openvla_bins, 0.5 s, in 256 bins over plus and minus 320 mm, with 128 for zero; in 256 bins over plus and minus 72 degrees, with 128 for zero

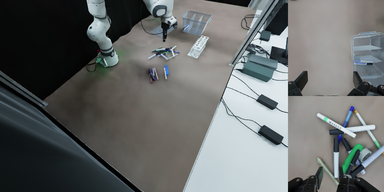R 190 -540 1231, 3 53 85, -2 85 -53, 34. L 690 -1107 1151, 9 50 86, -61 71 -35, 88. Camera 862, -6 -55 -83

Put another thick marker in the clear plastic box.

128 128 128 127 128 128 101 128 128 128 128 128 128 255
